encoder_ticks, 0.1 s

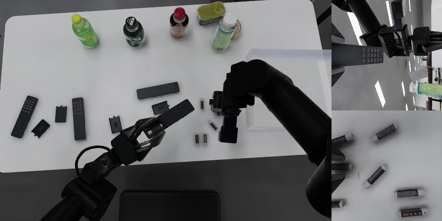R joints -66 -18 97 -37 46 -49 40, 479 -172 20, 0 0 -100, 10 99 0, 22. L joints -6 30 -50 -75 -145 52 23, 387 39 217, 54 -78 33, 82 57 0, 38. Camera 304 1 853, 20 2 -98, 1 -100 -2
1295,1842,3148,1622,2574,1491,2508,22,1975,2390,1475,1190,399,2644,2311,38

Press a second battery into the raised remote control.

1300,1842,3150,1622,2578,1495,2503,14,1975,2390,1475,1190,399,2644,2311,22
